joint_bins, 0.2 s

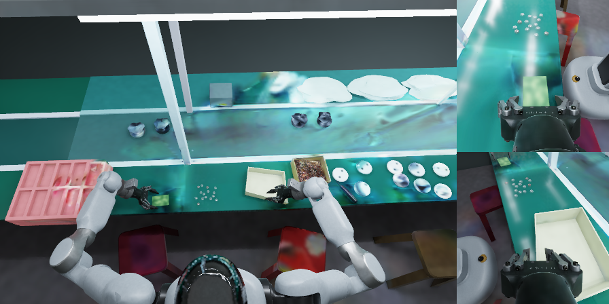R joints -47 32 1 90 13 -21 -64, 458 -260 67, 20 58 -79, 94 -33 0, 32. L joints 28 -34 22 -65 -12 -1 75, 475 313 9, -1 -55 -84, -100 -5 5, 80. Camera 8 -25 1345, 49 -3 -87, -4 -100 1

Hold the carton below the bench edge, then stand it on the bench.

128 135 123 125 123 129 132 0 137 137 127 114 124 131 122 200
